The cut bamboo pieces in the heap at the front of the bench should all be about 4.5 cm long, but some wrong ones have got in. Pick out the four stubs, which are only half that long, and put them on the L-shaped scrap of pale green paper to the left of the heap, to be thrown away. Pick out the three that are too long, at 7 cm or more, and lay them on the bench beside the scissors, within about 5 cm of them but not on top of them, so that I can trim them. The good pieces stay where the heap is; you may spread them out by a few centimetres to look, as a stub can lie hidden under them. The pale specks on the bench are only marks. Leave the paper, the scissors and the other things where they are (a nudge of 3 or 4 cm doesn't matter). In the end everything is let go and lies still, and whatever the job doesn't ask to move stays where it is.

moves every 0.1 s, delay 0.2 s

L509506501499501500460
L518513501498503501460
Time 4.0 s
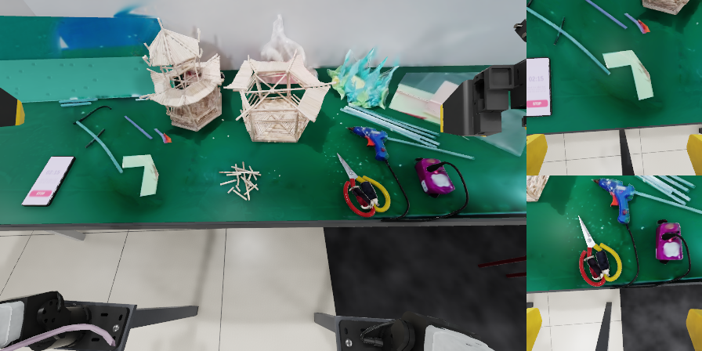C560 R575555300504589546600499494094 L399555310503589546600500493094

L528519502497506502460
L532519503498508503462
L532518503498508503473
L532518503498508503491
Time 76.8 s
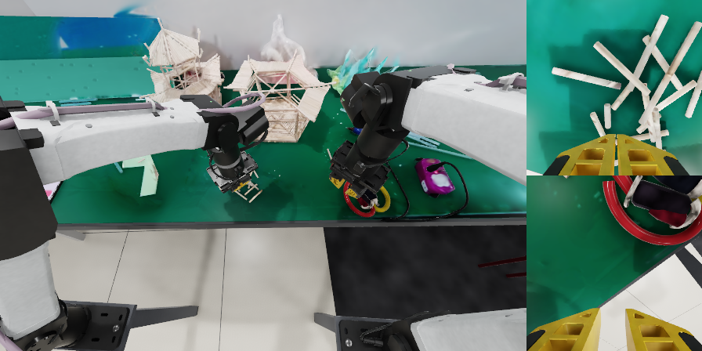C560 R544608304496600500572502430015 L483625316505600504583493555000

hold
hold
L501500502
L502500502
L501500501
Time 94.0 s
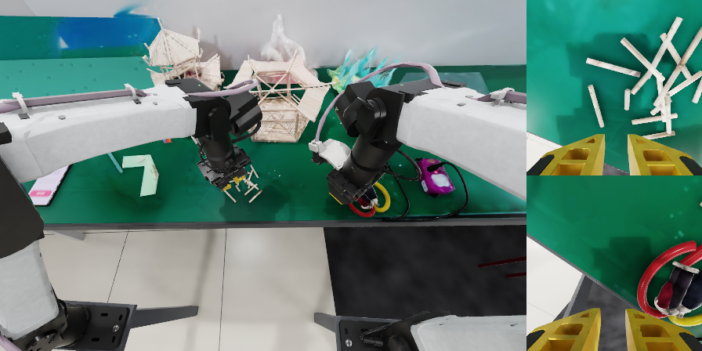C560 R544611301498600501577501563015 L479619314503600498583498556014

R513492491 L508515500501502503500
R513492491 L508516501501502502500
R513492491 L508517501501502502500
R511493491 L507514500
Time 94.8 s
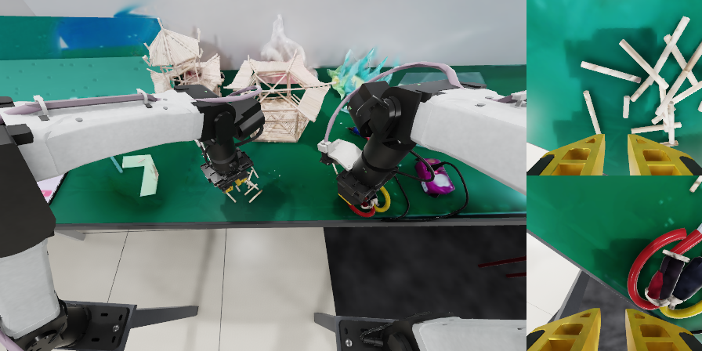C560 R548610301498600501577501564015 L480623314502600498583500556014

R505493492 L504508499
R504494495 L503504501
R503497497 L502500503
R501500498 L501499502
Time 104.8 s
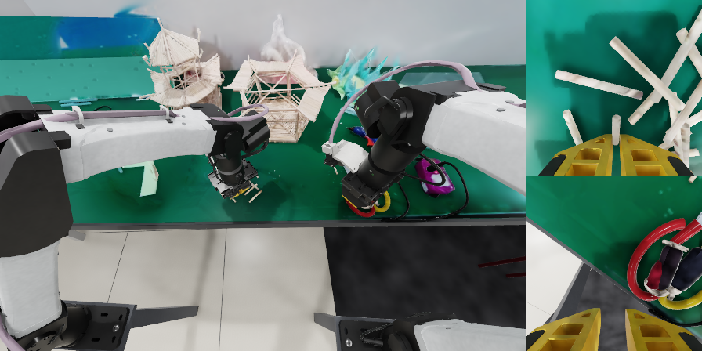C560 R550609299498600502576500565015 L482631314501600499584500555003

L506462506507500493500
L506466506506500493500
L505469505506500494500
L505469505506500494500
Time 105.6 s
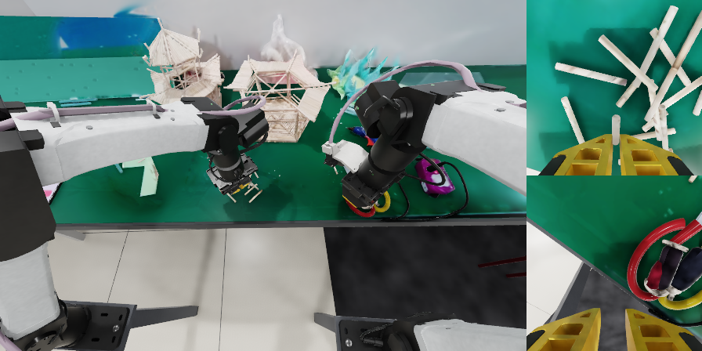C560 R550609299498600502576500565015 L483625315505600503584494554003

L500497501
hold
hold
L489499502
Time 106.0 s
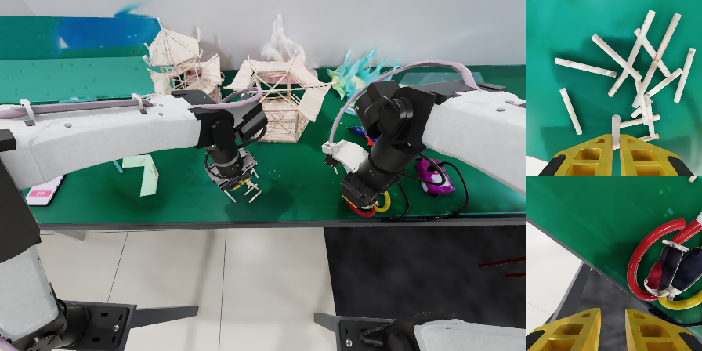C560 R550609299498600502576500565015 L484622315508600506584491554003

L479499505
L466500506499500501500
L457500511
L455502512499501502500
L456502510498502502500
L456502509498503502500
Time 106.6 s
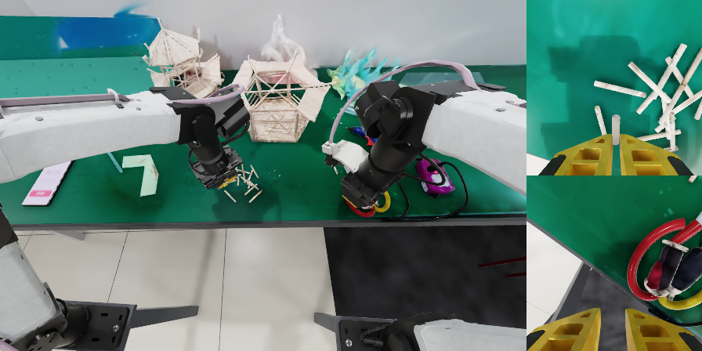C560 R550609299498600502576500565015 L474621317506600505582492556003

L454503508498503502500
L465502506499504501500
L465503506498504501500
L463503506498504501500
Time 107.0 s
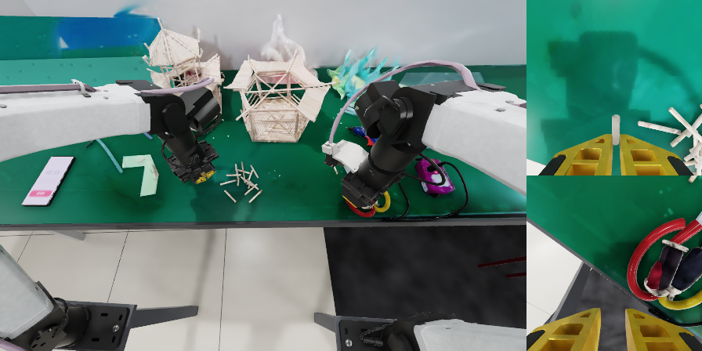C560 R550609299498600502576500565015 L460621320504600503582495557003

L456503507498503501500
L464503505498503501500
L465503504498503501500
L463503504498504502500
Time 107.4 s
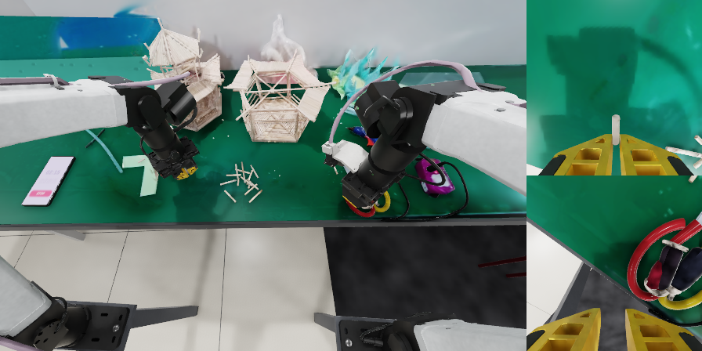C560 R550609299498600502576500565015 L448621323503600502582496557003

L455504505497503502500
L464503504498503502500
L464505502498503502500
L461507502497504502500
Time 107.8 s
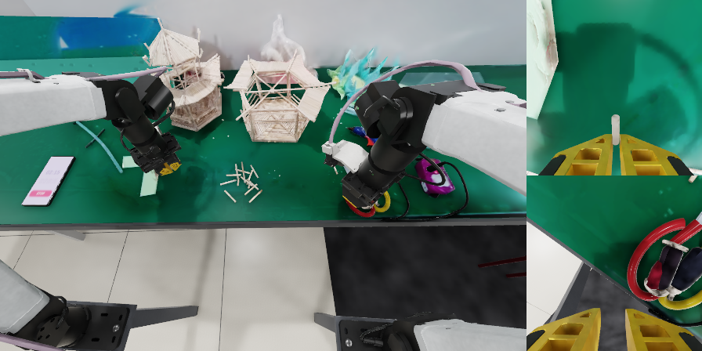C560 R550609299498600502576500565015 L437621327503600502582496557003

L459508503497503502500
L464515502497503502500
L472522500497504502500
R491500503499501500500 L480526496496503502500
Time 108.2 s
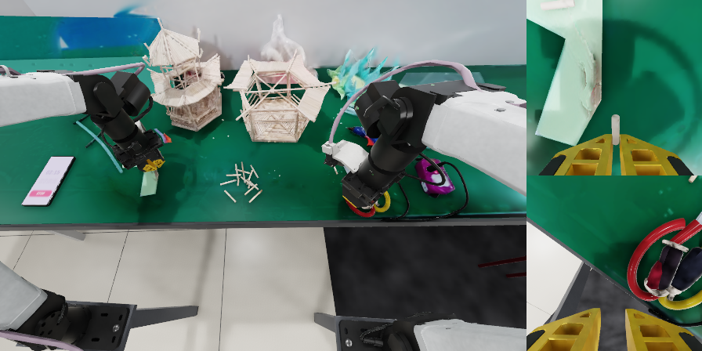C560 R550609299498600502576500565015 L425621329502600502582497557003

R482502506499503500500 L485527497496503502500
R470503511500507500500 L490526495496502502500
R461504516500510500500 L492526495495502502500
R462503516500512500500 L492524494495501502500
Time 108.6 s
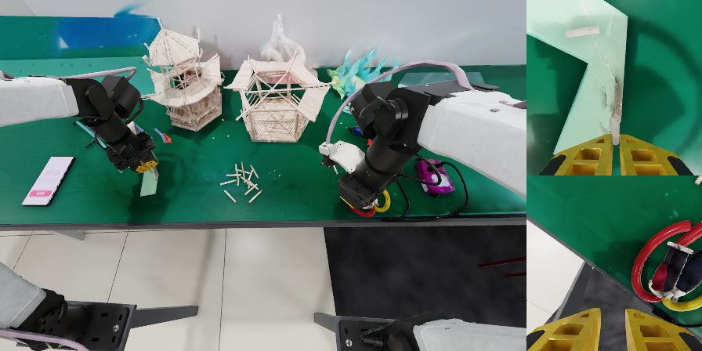C560 R547609299498600501576501565015 L421624330502600502583497555003

R462503518501514500500 L492521495495500502500
R460503519501516500500 L492519495495500502500
R457504520501516500500 L492518495495500502500
R470503516501513500500 L492517495495500502500
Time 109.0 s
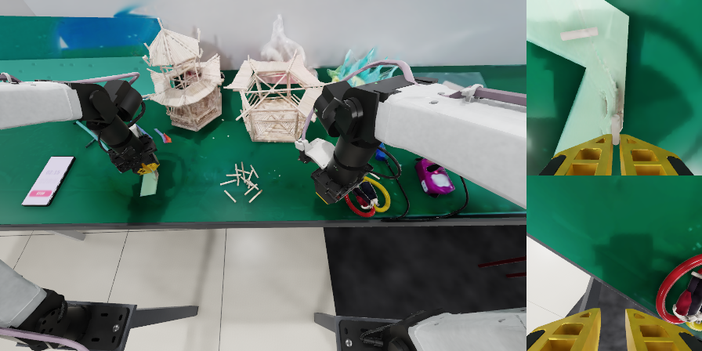C560 R535610302498600500581501559015 L421626330502600502584497554003

R470504515501513500500 L493517495496500502500
R465503517501514500500 L494514496497500502500
R457505519501514500500 L496508497
R469505513500512500500 L498503499
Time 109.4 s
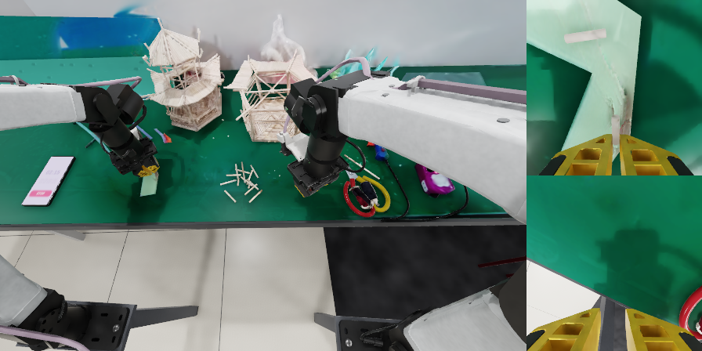C560 R524611306498600501586501551015 L420629329501600499584499555003

R470505513500512499500
R466505515500513499500
R457506518501513500500
R469507512501511499500
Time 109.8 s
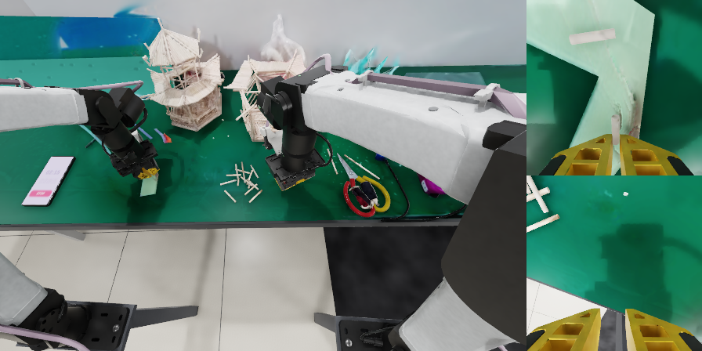C560 R514612310498600500591502542015 L419630328500600499584501554003

R470506512500512499500
R466506514500513499500
R457508518501514500500
R468508512501511499500
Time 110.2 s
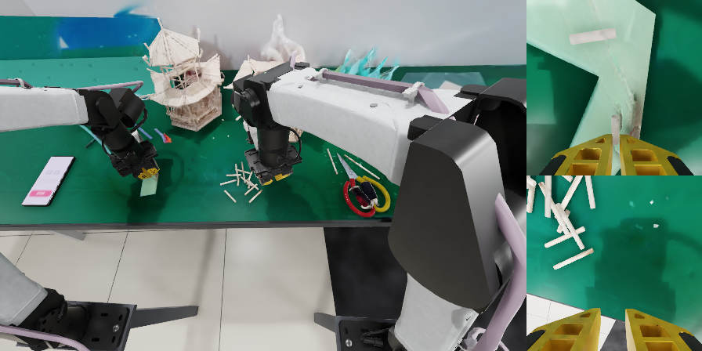C560 R503613313498600501594502534015 L419630328500600499584501554003

R470513510500511499500 L500499500500500500515
R468516512500512499500 L500499500500500500515
R469518513501511499500 L500499500500500500509
R479524507500508499500 L501489504503500499500
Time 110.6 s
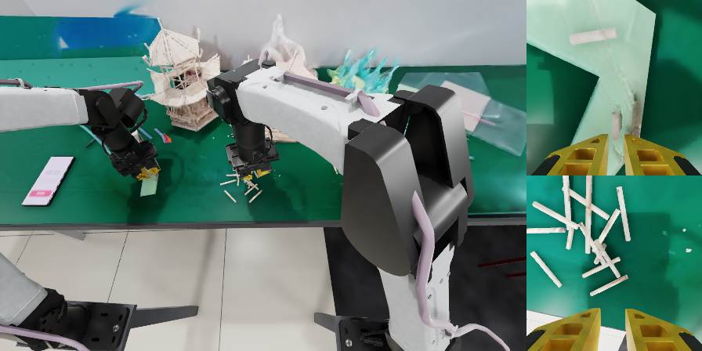C560 R492614317498600501597502525015 L419630328500600499584501554013

R490527504500506499500 L501478507507500499500
R495521504500505499500 L502465510511500498500
R498517501500503498500 L502454512514500497500
R501516499498503497500 L502458511513500498500
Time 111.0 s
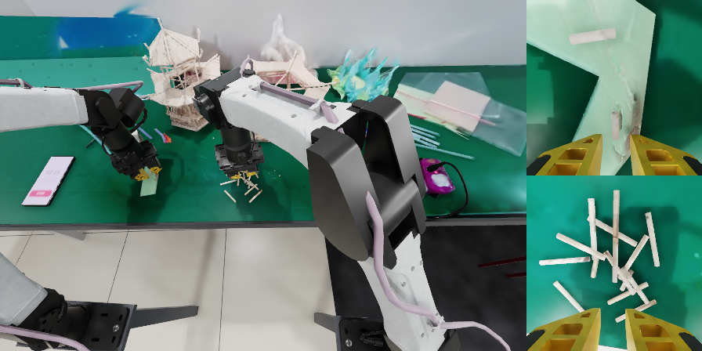C560 R486618319497600502598503519015 L419629329500600499584500554017

R500516499498502497500 L501463503506500499500
R500515499499502497500 L500470496499500500500
R500515499499502497500 L500469496498500500500
R500511499 L501467505501500499500
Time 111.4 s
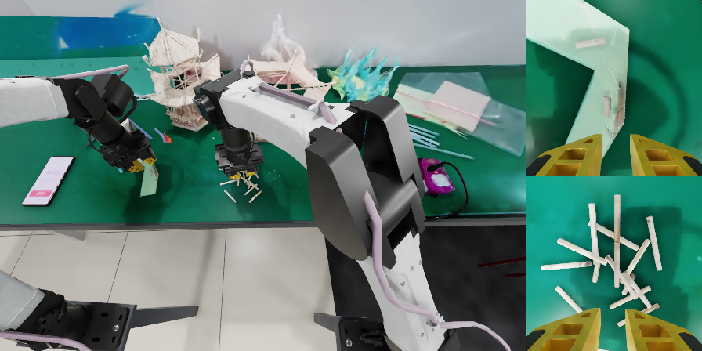C560 R486619320497600502598503518015 L419621329501600505584496554017

R499507499 L502471506
R500503500 L502475505503500499500
L501478502502500499500
L501478501
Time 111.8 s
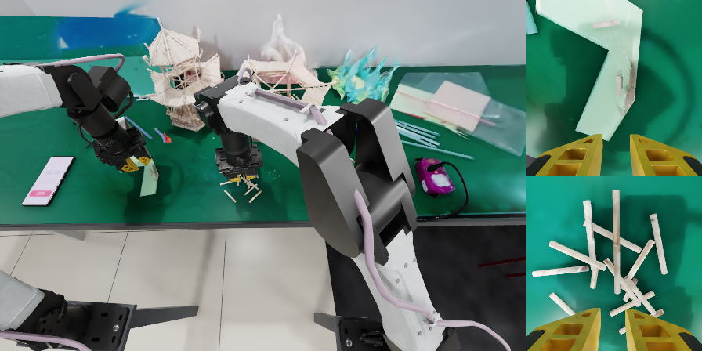C560 R485622319498600500599502516015 L419616327500600499584500555017

L502478502503500499500
L502477500502500499500
L502477503503500499500
L502478506505500499500
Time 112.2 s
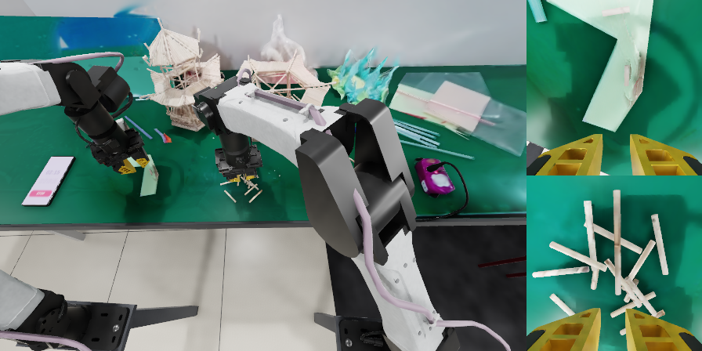C560 R485622319499600501599501516015 L418615324500600495584503554017

L503480507506500499500
L502481507506500499500
L502481507506500499500
L502481507506500499500
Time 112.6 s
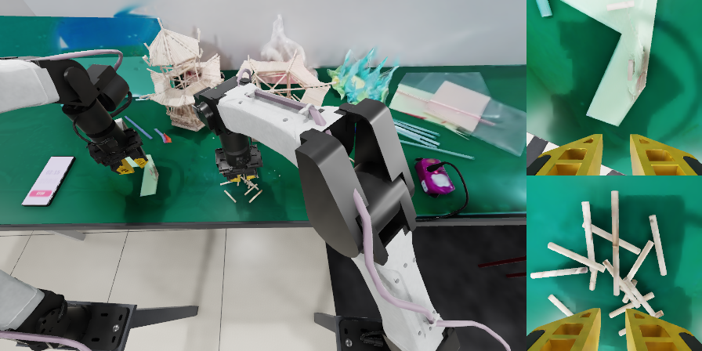C560 R485623319499600501599501516015 L418614324499600494584504554017

L502483506505500499500
L502489504503500499500
L501496501
hold
